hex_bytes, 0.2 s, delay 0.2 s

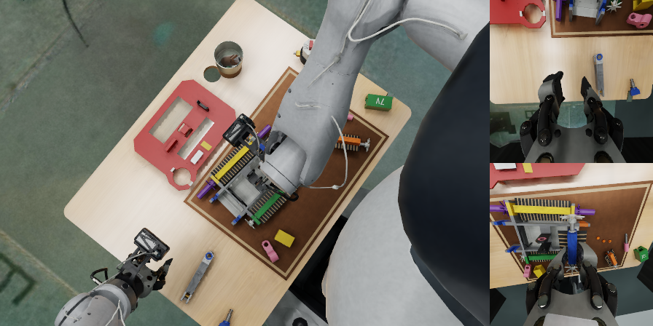R 62 978 196, -11 96 26, 65 -13 75, 16. L -193 986 -49, 35 82 45, 80 0 -60, 30. Camera 1109, 0 98 17, 100 0 0

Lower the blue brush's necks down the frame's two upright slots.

80E6AC7BF84481484DFFF800800800800800800BF8
